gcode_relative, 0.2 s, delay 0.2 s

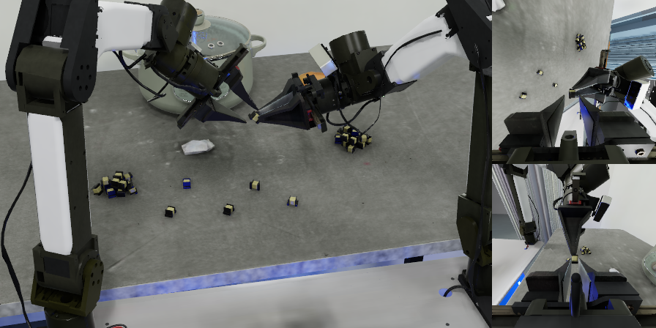R 304 -27 157, -2 97 -23, 100 2 2, 12. L 299 3 170, 2 -74 -67, 2 -67 74, 27. Camera -756 208 748, 83 -16 -53, -19 -98 0

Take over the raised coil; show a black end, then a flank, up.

T1 G91 G1 X0.0 Y0.0 Z0.0 A0.0 B0.0 C0.0 S0.0
T2 G91 G1 X-0.3 Y-0.5 Z0.0 A0.0 B0.0 C0.0 S0.0
